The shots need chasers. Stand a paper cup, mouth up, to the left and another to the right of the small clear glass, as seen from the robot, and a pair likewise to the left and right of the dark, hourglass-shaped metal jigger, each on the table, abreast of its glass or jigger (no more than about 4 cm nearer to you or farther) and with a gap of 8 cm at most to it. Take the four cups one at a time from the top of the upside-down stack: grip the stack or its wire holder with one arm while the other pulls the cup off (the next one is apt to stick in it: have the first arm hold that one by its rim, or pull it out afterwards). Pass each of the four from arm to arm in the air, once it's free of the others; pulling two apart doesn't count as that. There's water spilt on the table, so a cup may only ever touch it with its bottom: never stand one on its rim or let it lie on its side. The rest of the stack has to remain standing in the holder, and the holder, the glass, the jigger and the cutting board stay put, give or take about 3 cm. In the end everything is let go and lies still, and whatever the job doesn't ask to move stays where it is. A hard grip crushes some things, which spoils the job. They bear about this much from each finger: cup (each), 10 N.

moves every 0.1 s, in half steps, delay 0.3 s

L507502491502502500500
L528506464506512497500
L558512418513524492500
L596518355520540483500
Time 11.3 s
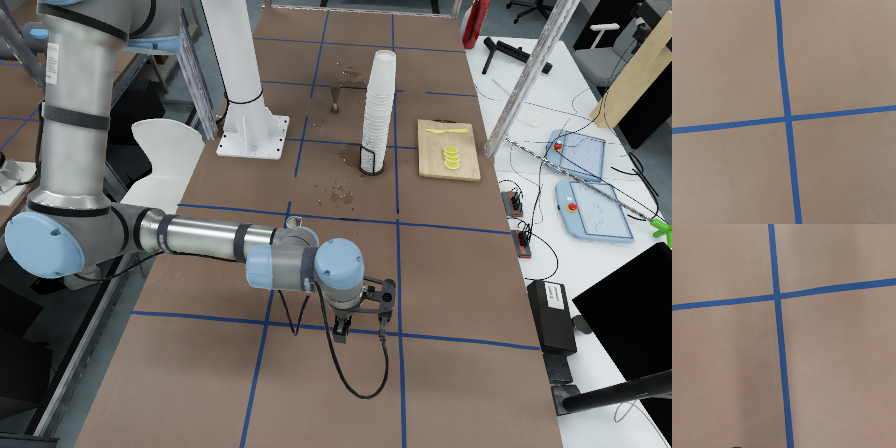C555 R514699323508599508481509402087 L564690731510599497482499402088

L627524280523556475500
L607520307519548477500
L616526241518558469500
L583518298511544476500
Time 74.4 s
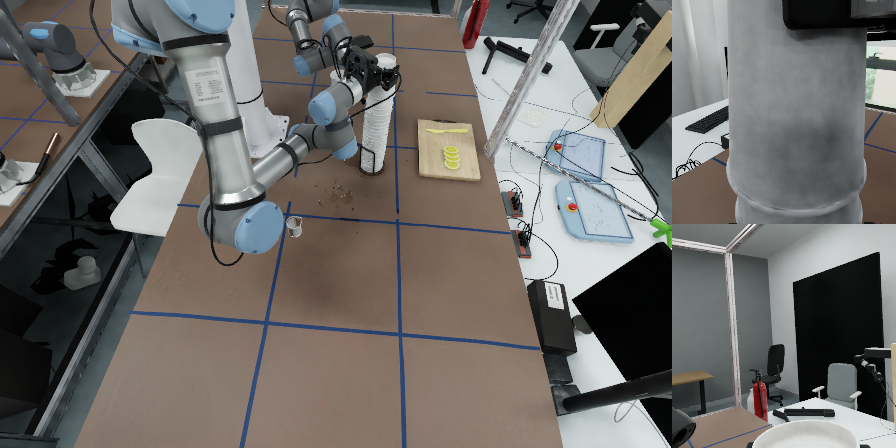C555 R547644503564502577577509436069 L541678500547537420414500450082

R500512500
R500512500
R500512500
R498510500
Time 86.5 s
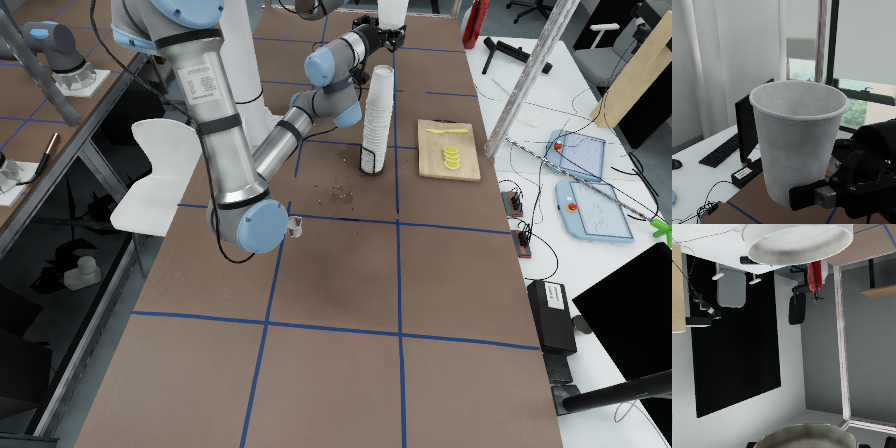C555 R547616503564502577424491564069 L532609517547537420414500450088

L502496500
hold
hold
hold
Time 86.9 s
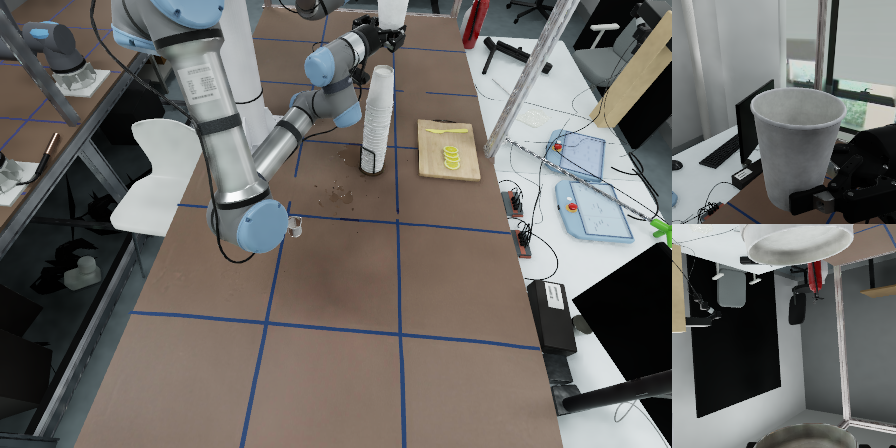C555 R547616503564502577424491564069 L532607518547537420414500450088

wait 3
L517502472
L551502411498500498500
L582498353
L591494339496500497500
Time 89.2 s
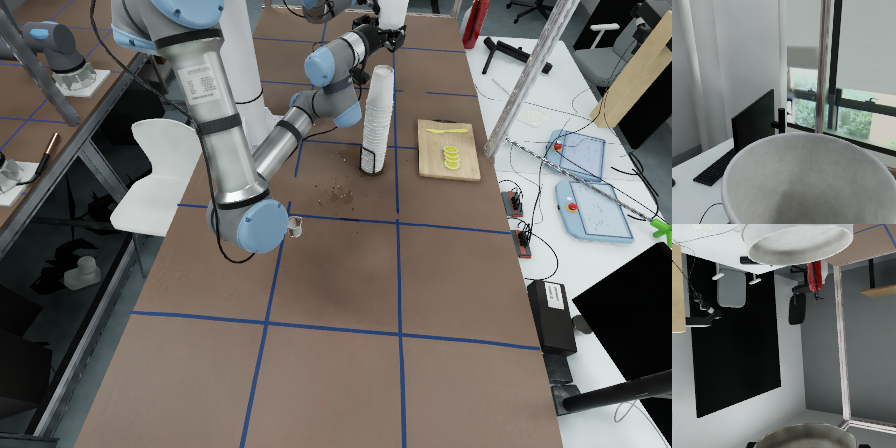C555 R547616503564502577424491564069 L544606496548535419414500449088

L500500498500500500494
L502498498500500500494
L502496498500500500494
L501494496
L502494498
L502492498
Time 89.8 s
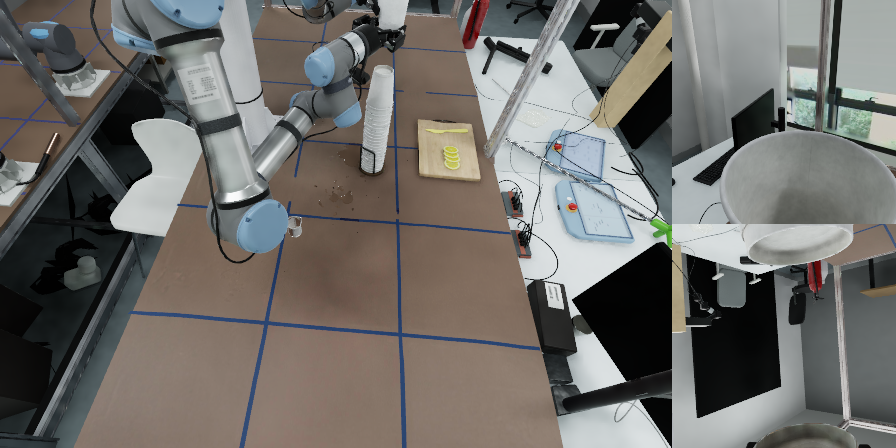C555 R547616503564502577424491564069 L544606496547535419414500449087

L504492498
L504492499
L504492499
L504492501
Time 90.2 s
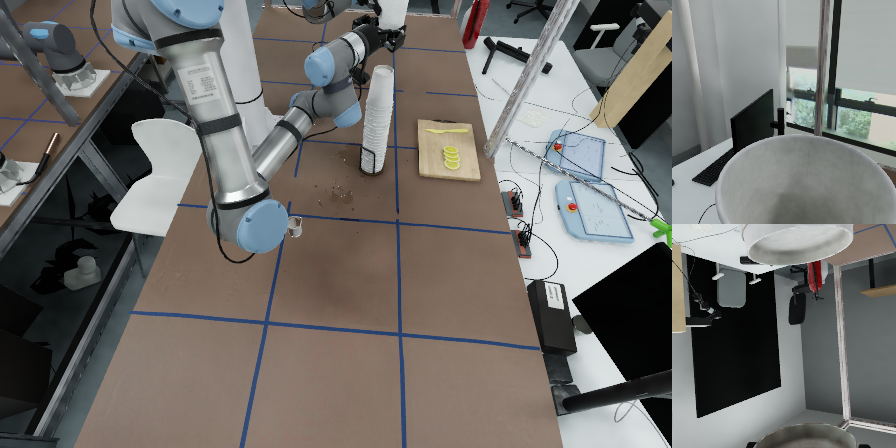C555 R547616503564502577424491564069 L544606495547535419414500450082

L502492502
L502492502
L502492502
L502492504
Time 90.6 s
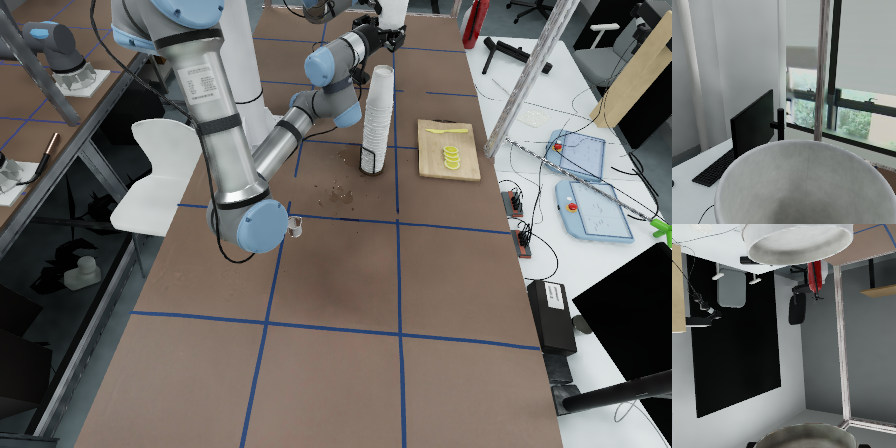C555 R547616503564502577424491564069 L544605495547535419414500450082

L502492504
L501492504
L501490504
L501492504
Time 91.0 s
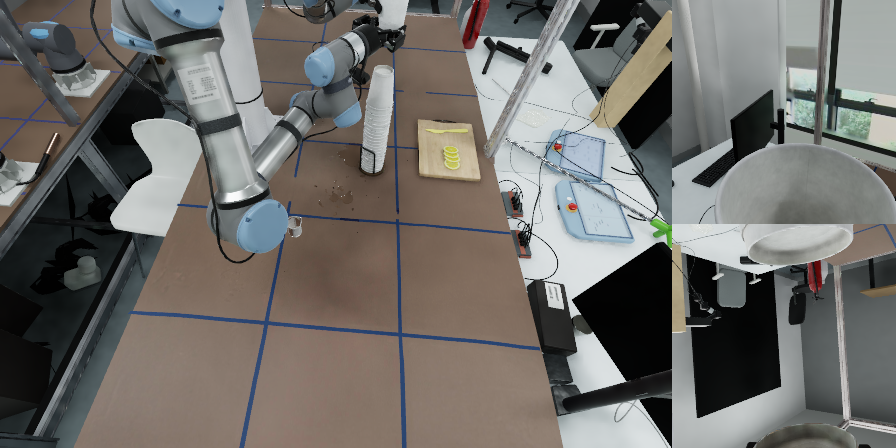C555 R547616503564502577424491564069 L545605495547535419414500450082

L501490504
L501490504
L501490504
L501490504
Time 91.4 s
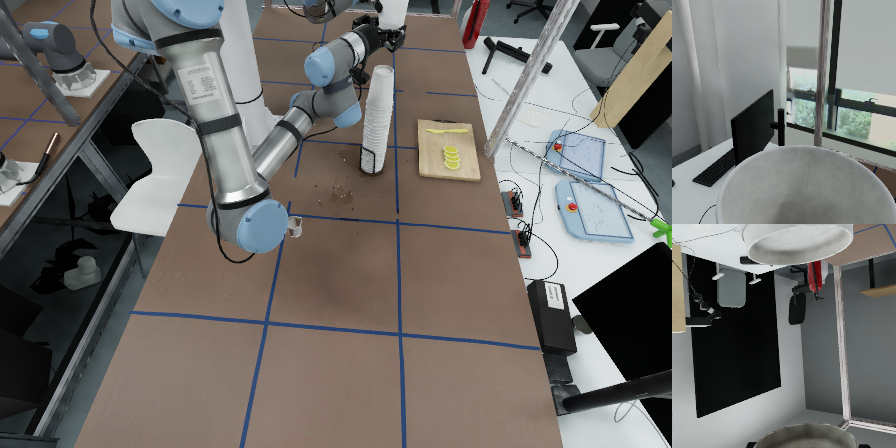C555 R547616503564502577424491564069 L545604495547535419414500450082

L501488504
L501490504
L500500500
L500500500
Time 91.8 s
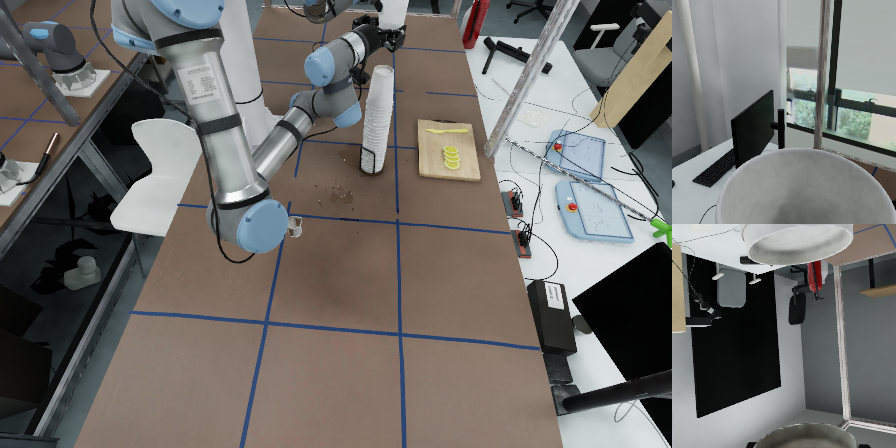C555 R547616503564502577424491564069 L545604495547535419414500450082

L500502500
L500504498
L500508498
L500508498
L500508500
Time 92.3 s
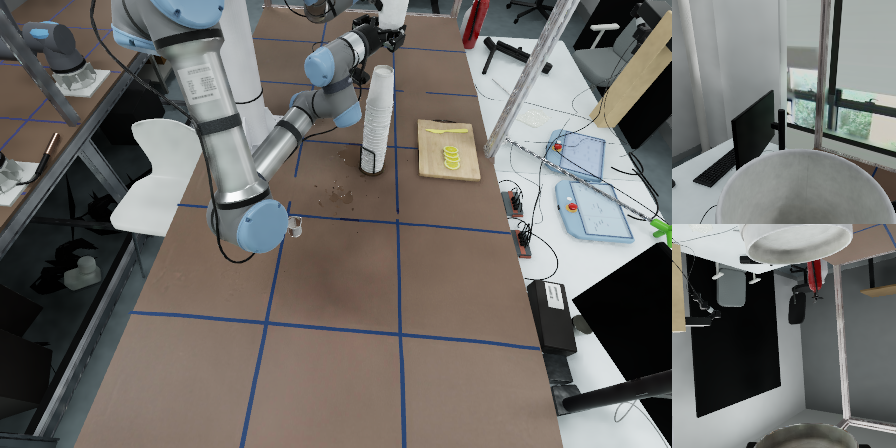C555 R547616503564501577424491564069 L545603495547535419414500449082

L500508500
L500508500
L502508500
R498500498500500500518 L502506502
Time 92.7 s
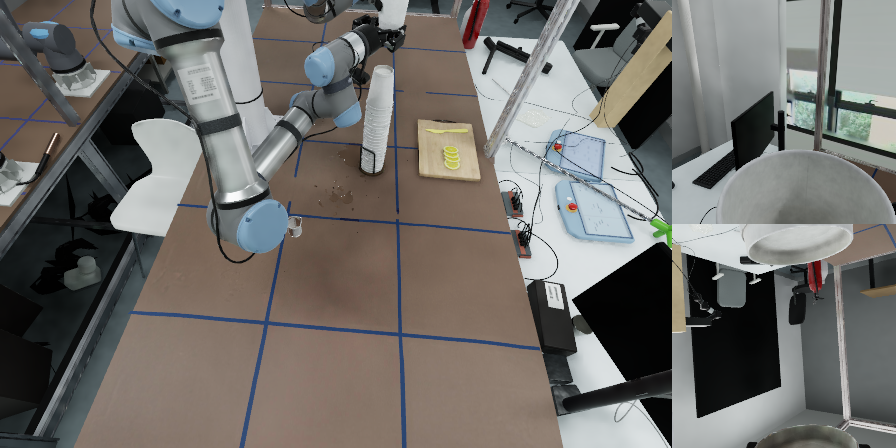C555 R547616503564502577424491564069 L545603495547535419414500449082

R496500497500500500518 L500504502
R495500495500500500518
R496498497500500500518
R496498497500500500511
hold
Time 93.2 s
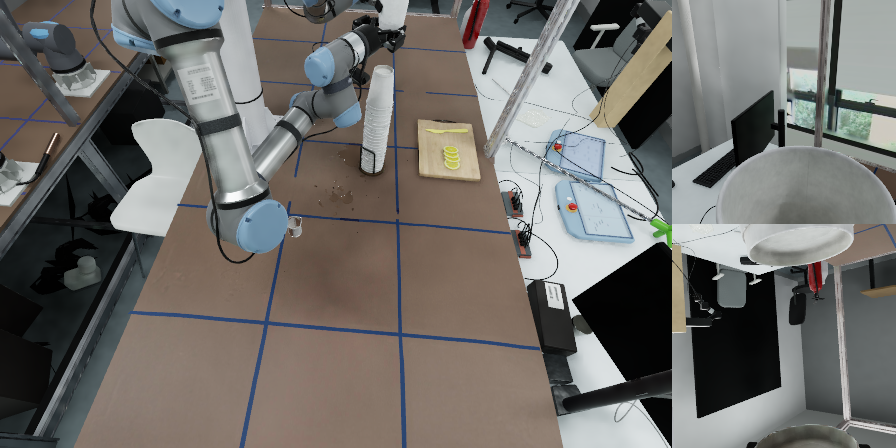C555 R547616503564502577424491564072 L545604495547535419414500449082

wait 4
R497538494496500502500
R485636476481500510500
R461756444462500519500
R463738446466500518500
